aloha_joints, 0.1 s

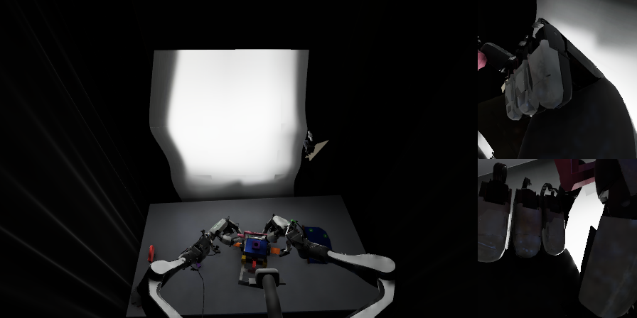R joints -32 -60 55 88 30 -92, 458 -71 144, 7 90 -44, -95 19 24, 12, tips 31 94 73, 33 55 78, 25 75 10, 40 75 -2, 55 74 -17. L joints 50 -79 90 0 -45 -10, 475 48 117, -18 -95 25, 98 -20 -5, 16, tips 35 -94 68, 35 -51 69, 16 -73 11, 31 -72 -3, 44 -72 -18. Camera -56 55 1193, 70 -2 -71, -4 -100 -2
[0.872, -1.377, 1.563, 0.002, -0.786, -0.167, 0.16, 0.035, -0.094, 0.068, 0.035, -0.051, 0.069, 0.016, -0.073, 0.011, 0.031, -0.072, -0.003, 0.044, -0.072, -0.018, -0.564, -1.043, 0.966, 1.535, 0.515, -1.604, 0.13, 0.031, 0.094, 0.073, 0.033, 0.055, 0.078, 0.025, 0.075, 0.010, 0.040, 0.075, -0.002, 0.055, 0.074, -0.017]

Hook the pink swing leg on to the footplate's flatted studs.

[0.872, -1.377, 1.563, 0.002, -0.786, -0.167, 0.00, 0.035, -0.094, 0.068, 0.035, -0.051, 0.069, 0.016, -0.073, 0.011, 0.030, -0.072, -0.004, 0.044, -0.072, -0.018, -0.513, -1.057, 1.045, 1.843, 0.402, -1.853, 0.00, 0.031, 0.094, 0.073, 0.033, 0.055, 0.078, 0.025, 0.075, 0.010, 0.040, 0.075, -0.002, 0.055, 0.074, -0.017]
